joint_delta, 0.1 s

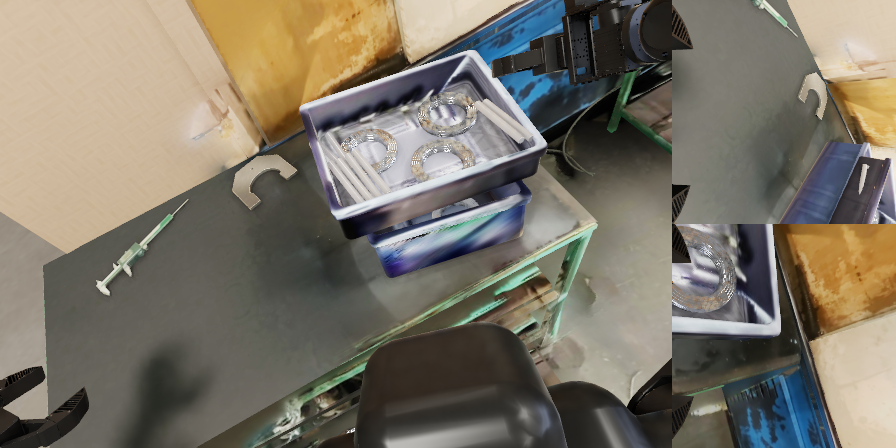R joints 35 -129 -39 -86 -143 35 -11, 635 -285 267, 71 28 -65, 14 -96 -25, 94. L joints 70 51 110 -117 53 52 -73, 268 531 280, 69 -42 -58, -52 -85 0, 94. Camera -3 -1 875, 56 12 -82, -16 -95 -25

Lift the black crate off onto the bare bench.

R511465502517459496471500
